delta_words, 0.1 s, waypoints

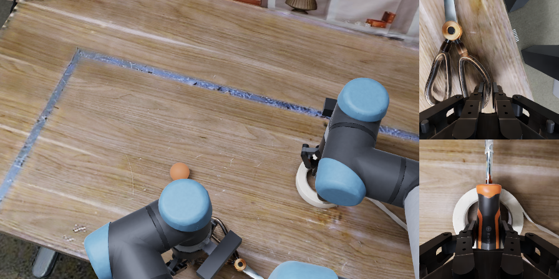R 242 989 429, 0 100 -1, 97 0 -24, 33. L -34 1009 266, 0 100 0, -63 0 -78, 11. Camera 1043, 0 89 46, 100 0 0

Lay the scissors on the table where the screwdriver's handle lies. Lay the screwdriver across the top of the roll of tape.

R down 5 tipaway 0 close 33 L left 1 down 7 tipaway 0 close 10
